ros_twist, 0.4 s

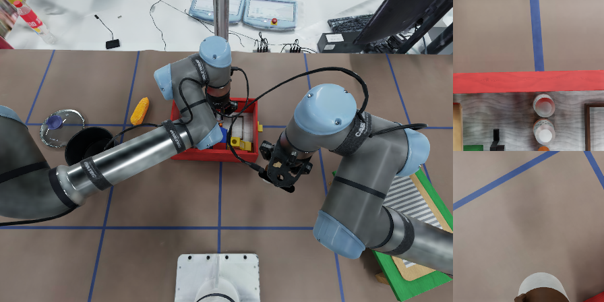R 364 -174 209, 1 0 -100, 49 87 1, 30. L 596 -2 92, 1 -1 -100, -7 -100 1, 20. Camera 188 -20 788, 36 -1 -93, 0 -100 1

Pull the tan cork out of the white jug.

right_twist: {linear: {x: 0.000, y: 0.000, z: 0.000}, angular: {x: 0.00, y: 0.00, z: 0.00}}
right_gripper: {position: 0.000}
left_twist: {linear: {x: 0.000, y: 0.002, z: 0.000}, angular: {x: 0.00, y: 0.01, z: 0.00}}
left_gripper: {position: 0.000}
